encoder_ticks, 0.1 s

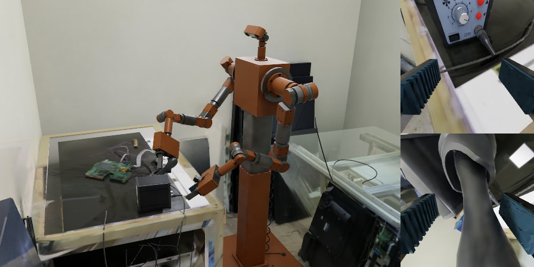R joints 139 -110 -101 -57 25 77 74, 558 114 135, 28 62 -73, -69 -40 -60, 64. L joints -82 -108 93 -125 -9 75 35, 473 258 58, 67 -37 -65, -48 -88 0, 65. Camera 945 1677 896, -32 -88 -34, -94 34 0
3632,802,904,1400,2331,2928,2891,64,1119,818,3103,623,1950,2900,2444,65

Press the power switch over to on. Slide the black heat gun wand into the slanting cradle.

3632,802,904,1400,2331,2929,2891,63,1119,818,3103,623,1950,2900,2444,65
